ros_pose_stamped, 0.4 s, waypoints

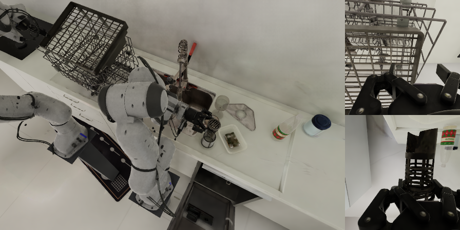R 350 -462 464, 0 -100 -8, 100 0 -2, 66. L 352 653 638, 49 2 -87, 0 100 2, 89. Camera -160 -481 1370, 45 24 -86, 47 -88 0
right_pose: {position: {x: 0.3495, y: -0.4621, z: 0.4640}, orientation: {x: 0.515, y: 0.522, z: -0.485, w: 0.476}}
right_gripper: {position: 0.0659}
left_pose: {position: {x: 0.3519, y: 0.6530, z: 0.6381}, orientation: {x: 0.002, y: 0.967, z: 0.009, w: 0.255}}
left_gripper: {position: 0.0887}

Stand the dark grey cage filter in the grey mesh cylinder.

right_pose: {position: {x: 0.3554, y: -0.4648, z: 0.4435}, orientation: {x: 0.521, y: 0.518, z: -0.477, w: 0.481}}
right_gripper: {position: 0.0254}
left_gripper: {position: 0.0888}
